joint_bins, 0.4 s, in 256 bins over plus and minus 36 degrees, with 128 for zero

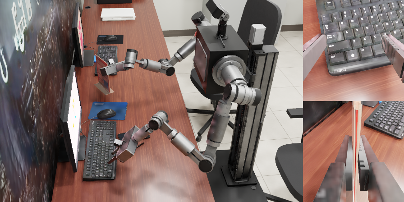R joints 146 -107 -102 -61 -61 97 61, 567 -373 199, 42 -78 -47, -88 -48 2, 4. L joints -106 -75 117 -115 -12 82 -18, 553 308 110, 62 -22 -75, -30 -95 4, 53. Camera 502 1558 1272, -9 -82 -56, -99 11 0

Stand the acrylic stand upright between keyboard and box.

86 123 115 24 142 127 49 0 128 128 128 128 128 128 128 145
